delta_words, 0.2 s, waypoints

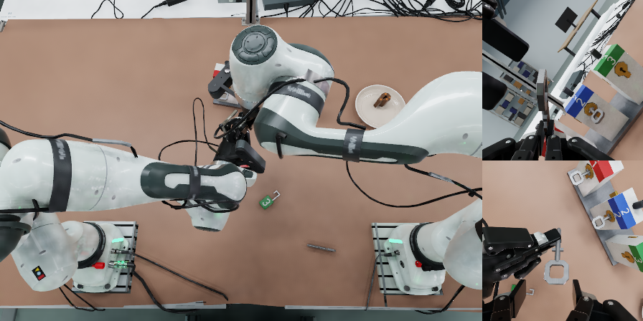R 28 707 358, 3 99 15, 65 -13 75, 58. L -9 779 401, 27 14 95, 54 80 -27, 8. Camera 1043, -2 95 32, 100 2 0

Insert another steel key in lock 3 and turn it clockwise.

R right 3 down 2 away 2 tipaway 1 open 1 L right 4 down 9 near 4 tipnear 1 cw 1 tipleft 2 close 8
